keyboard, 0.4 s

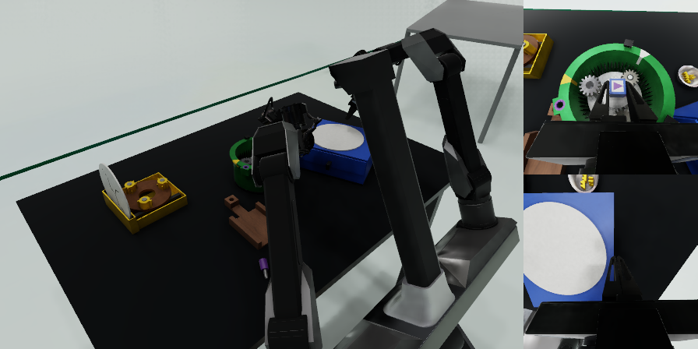R 290 569 1118, -37 91 20, 45 -1 89, 0. L -3 588 937, -61 53 59, 71 3 70, 24. Camera 694, 0 59 81, 100 0 0

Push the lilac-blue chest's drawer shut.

L> r1 w1 e10 x24
